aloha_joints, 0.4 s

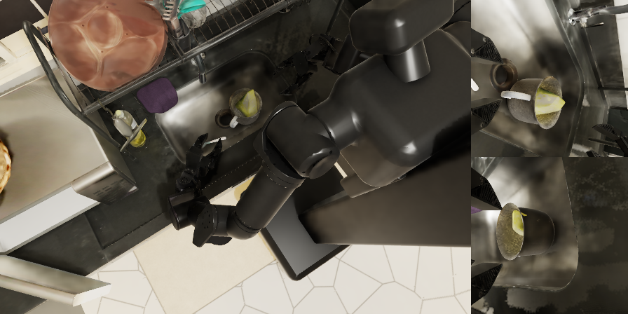R joints 0 -25 35 -117 -157 -43 -54, 311 -1 79, 13 63 -76, -98 20 0, 68. L joints 14 41 -15 -53 24 -44 -49, 275 309 18, 52 -72 -45, -81 -58 -1, 46. Camera -89 431 1216, 21 -13 -97, -52 -85 0
[0.250, 0.714, -0.267, -0.929, 0.418, -0.762, -0.858, 0.45, 0.008, -0.432, 0.619, -2.042, -2.735, -0.756, -0.944, 0.66]

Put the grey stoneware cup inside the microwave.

[0.145, 0.702, -0.330, -0.959, 0.310, -0.671, -0.880, 0.44, 0.008, -0.432, 0.619, -2.042, -2.735, -0.756, -0.944, 0.66]
